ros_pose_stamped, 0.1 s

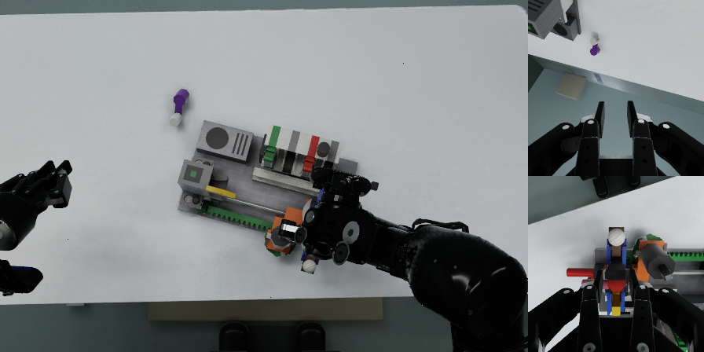R 302 -66 142, 3 -1 -100, 27 96 0, 35. L 414 358 233, 70 -30 -65, 9 94 -34, 29. Camera 186 27 1243, 21 0 -98, -1 -100 0
right_pose: {position: {x: 0.3020, y: -0.0663, z: 0.1420}, orientation: {x: 0.136, y: 0.991, z: -0.002, w: 0.016}}
right_gripper: {position: 0.0353}
left_pose: {position: {x: 0.4144, y: 0.3580, z: 0.2327}, orientation: {x: -0.023, y: 0.908, z: -0.177, w: 0.379}}
left_gripper: {position: 0.0294}

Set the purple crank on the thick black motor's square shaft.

right_pose: {position: {x: 0.3010, y: -0.0667, z: 0.1517}, orientation: {x: 0.136, y: 0.991, z: -0.001, w: 0.016}}
right_gripper: {position: 0.0356}
left_pose: {position: {x: 0.4143, y: 0.3578, z: 0.2324}, orientation: {x: -0.023, y: 0.908, z: -0.177, w: 0.379}}
left_gripper: {position: 0.0302}
